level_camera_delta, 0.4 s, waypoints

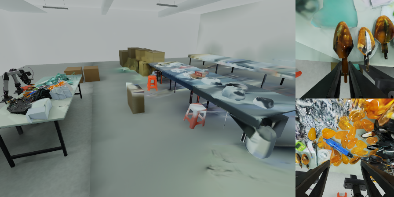R -2271 821 2652, 17 98 9, 45 1 -89, 71. L -2670 985 3087, 44 88 18, 38 0 -93, 15. Camera 1052, 0 39 92, 100 0 0

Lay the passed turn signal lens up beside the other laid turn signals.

R500501501500500501499 L500516501501500501485
